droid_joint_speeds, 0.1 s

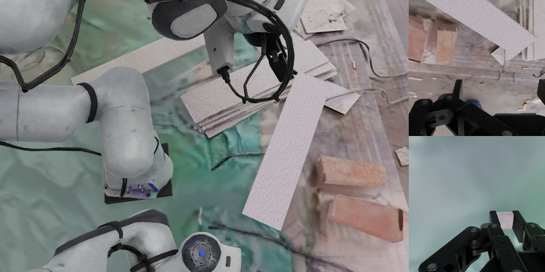R joints -28 -30 114 -159 76 152 -15, 125 13 14, 0 0 -100, -49 87 0, 22. L joints 2 -64 9 -160 6 127 3, 348 362 411, 50 1 -87, -3 100 -1, 88. Camera 126 -32 927, 6 43 -90, 99 -13 0

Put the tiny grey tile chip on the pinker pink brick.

[0.69, 0.11, -1.08, -0.11, -0.81, -0.20, 0.38, 1.00, 0.00, 0.00, 0.00, 0.00, 0.00, 0.00, 0.00, 0.00]
